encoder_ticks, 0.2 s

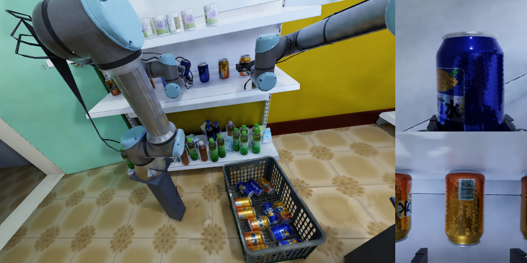R joints 133 -61 80 -20 115 180, 582 92 106, 95 32 0, -32 95 0, 87. L joints -78 -81 -129 -156 -94 24, 543 487 64, 96 28 -10, 21 -89 -41, 67. Camera -339 2 367, 70 38 -61, 34 -92 -18
3564,1357,2961,1825,3351,4094,87,1163,1124,585,274,980,2320,67

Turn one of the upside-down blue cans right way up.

3564,1357,2961,1825,3351,4094,88,1136,1082,606,250,956,2030,52
